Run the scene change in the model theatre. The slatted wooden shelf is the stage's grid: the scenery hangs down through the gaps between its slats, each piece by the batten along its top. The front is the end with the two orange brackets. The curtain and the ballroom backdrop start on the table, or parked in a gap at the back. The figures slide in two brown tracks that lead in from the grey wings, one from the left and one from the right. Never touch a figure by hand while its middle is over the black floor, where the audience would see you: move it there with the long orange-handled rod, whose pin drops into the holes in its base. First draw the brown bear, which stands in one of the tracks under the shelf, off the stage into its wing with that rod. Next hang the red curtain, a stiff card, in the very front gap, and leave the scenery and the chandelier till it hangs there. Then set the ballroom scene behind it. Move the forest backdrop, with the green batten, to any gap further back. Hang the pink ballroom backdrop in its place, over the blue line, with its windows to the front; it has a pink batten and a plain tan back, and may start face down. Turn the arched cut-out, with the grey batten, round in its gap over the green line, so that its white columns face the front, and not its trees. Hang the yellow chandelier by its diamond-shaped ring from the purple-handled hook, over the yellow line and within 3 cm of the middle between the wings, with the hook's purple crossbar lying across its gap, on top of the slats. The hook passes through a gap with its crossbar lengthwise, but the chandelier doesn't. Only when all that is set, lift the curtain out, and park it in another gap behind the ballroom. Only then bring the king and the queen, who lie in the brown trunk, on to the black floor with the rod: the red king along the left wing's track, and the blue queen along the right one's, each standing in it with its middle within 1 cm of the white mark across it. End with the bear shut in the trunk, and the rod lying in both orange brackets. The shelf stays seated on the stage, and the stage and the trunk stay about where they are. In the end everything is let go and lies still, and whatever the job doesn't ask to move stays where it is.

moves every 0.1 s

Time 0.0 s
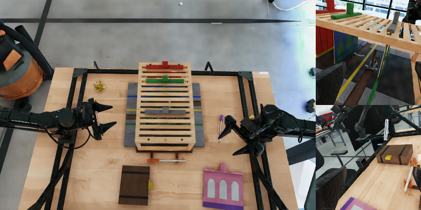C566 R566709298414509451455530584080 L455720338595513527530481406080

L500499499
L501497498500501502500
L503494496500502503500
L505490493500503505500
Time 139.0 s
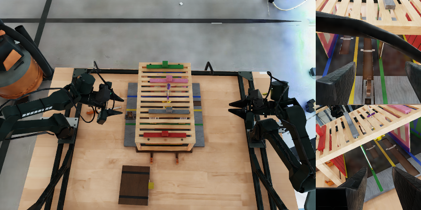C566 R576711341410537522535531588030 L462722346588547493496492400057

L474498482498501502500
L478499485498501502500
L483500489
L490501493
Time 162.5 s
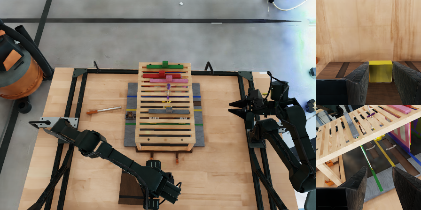C566 R576710341410537523535531588030 L495752266501600498496498400026

L500501501500500500495
L500500500500500500495
L500500501500500500506
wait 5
L500495501500500498500
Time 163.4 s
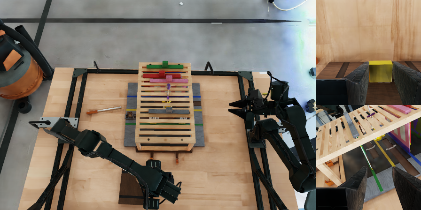C566 R576710341410537523535531588030 L495752267501600498496498400026

L499489501500500497500
L499490500
L499489499500500497500
L498486499
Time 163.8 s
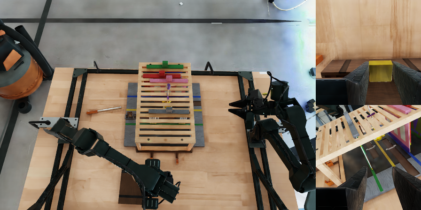C566 R576710341410537523535531588030 L494748267505600498495498400026

L498489500
L498489499499500498500
L497487500499500497500
L497491499
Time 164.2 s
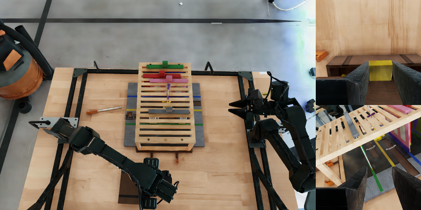C566 R576710341410537523535531588030 L493743267507600498495498400026

L497490499500499498500
L496488500
L497489499
L496490499499500498500
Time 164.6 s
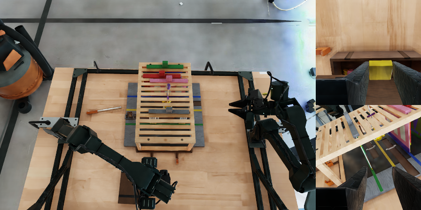C566 R576710341410537523535531589030 L492740267509600498496498400026

L495488500499500497500
L496490500
L495491499500500498500
L494488500
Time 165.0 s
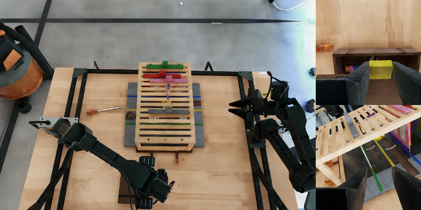C566 R576710341410537523535531589030 L491736267512599498496498400026

L495491500
L494491500500500498500
L492490500
L494493500500500498500
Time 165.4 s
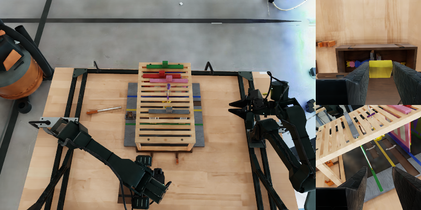C566 R576710341410537523535531589030 L489732268514599498496498400026

L494492500
L492490499499500498500
L493492499
L492492499500500498500
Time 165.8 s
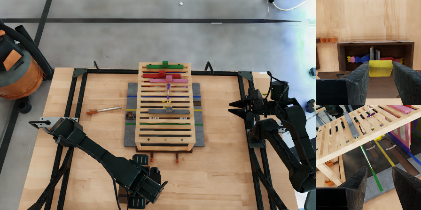C566 R576710341410537523535531588030 L486729268516599497495498400026

L491491500500500497500
L493493500
L493493500499499497500
L490492499499499495500
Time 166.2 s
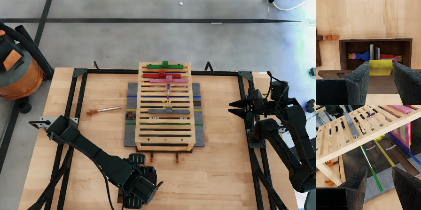C566 R576711341410537523535531588030 L483727268519598497495498400026

L492494499499500496500
L492495500500500494500
L490493500499500490500
L491495500500500492500
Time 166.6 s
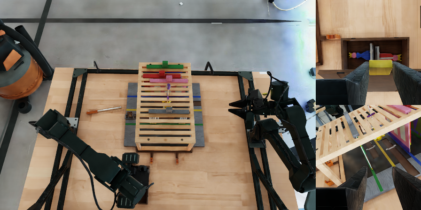C566 R576711341410537523535531588030 L480723268531595497495498400026

L491496500499499492500
L490494499499499490500
L491497499500500493500
L491497499500500492500
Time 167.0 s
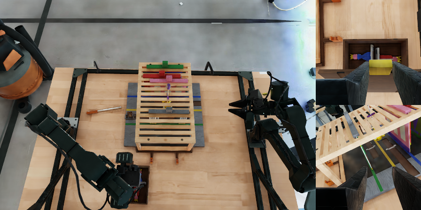C566 R576711341410537523535531588030 L477722268540591497496499400026

L489496500499500490500
L491497500499500493500
L491498500499499493500
L488497500499499490500
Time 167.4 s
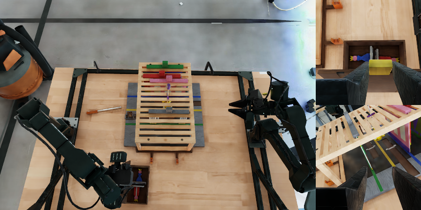C566 R576711341410537523535531588030 L473720269552585495495498400026

L490498500500500492500
L490499500500500493500
L487499500499500491500
L489500500500500492500
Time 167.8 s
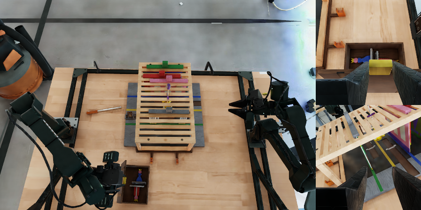C566 R576711341410537523535531588030 L469718269562579495495498400026

L489500501500499493500
L487499500499500491500
L490500500499500492500
L491502500500500493500
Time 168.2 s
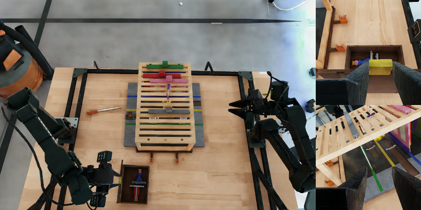C566 R576710341410537523535531588030 L465718269571570495495498400026

L489501500500500492500
L488502500500500493500
L490502499499500493500
L491503500500499494500
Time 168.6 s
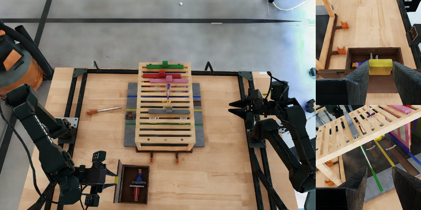C566 R576710341410537523535531589030 L461717269579561495495498400026

L491502500500499494500
L492502500500500495500
L492503500500500495500
L493503500499500495500
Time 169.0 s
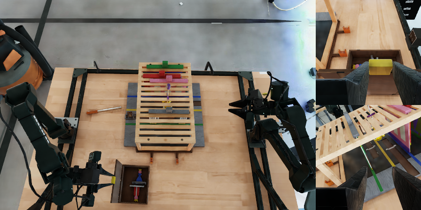C566 R576710341410537523535531589030 L459717270584554495495498400026

L494503500499500496500
L494503500500501497500
L494503500500500497500
L494503499500500497500
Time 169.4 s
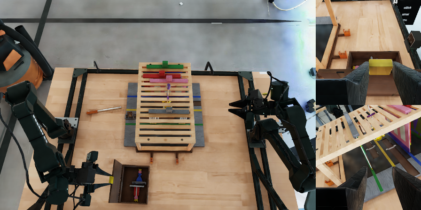C566 R576710341410537523535531589030 L457717270587549495495498400026

L496503500
L496502500500501498500
L496503500500500497500
L495503500500500497500
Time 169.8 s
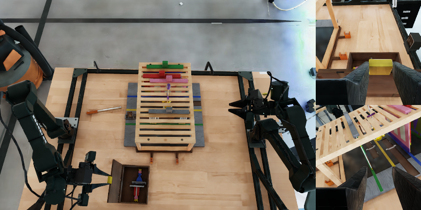C566 R576710341410537523535531589030 L455718270589546494495497400026

L495503499500500497500
L495504499500500497500
L494503500500501497500
L495503500500501497500
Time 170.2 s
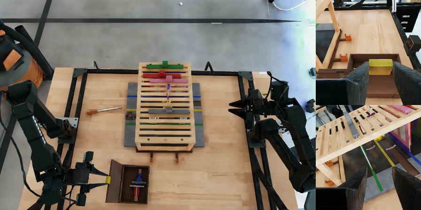C566 R576710341410537523535531588030 L454718270591541495495498400026

L497503500
L498502500
L499503500
L499502499
L499502499
L499502499
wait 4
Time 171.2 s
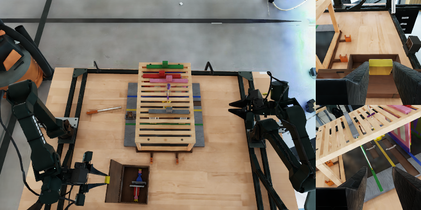C566 R576710341410537523535531589030 L453718270592540494495497400026

L500501500500500501514
L500501499500500500510
L500499500500499500506
L501497500
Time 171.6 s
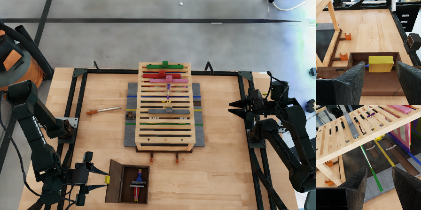C566 R576710341410537523535531589030 L453719270591541494495498400036

L500498499
hold
L498499500
L497499501
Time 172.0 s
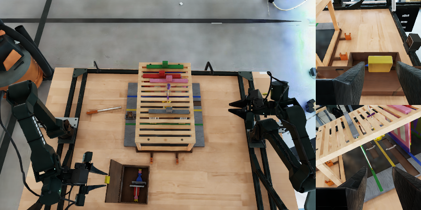C566 R576710341410537523535531589030 L453719270591541494495498400036

L496498500
L496497500
L496496500
L495498500
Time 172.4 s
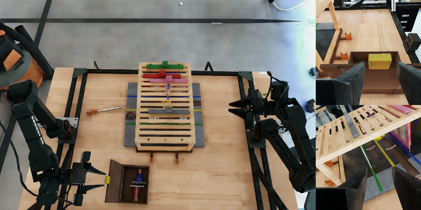C566 R576710341410537523535531589030 L451718270591541494495498400036

L495498500
L496497500
L496497500
L496497500
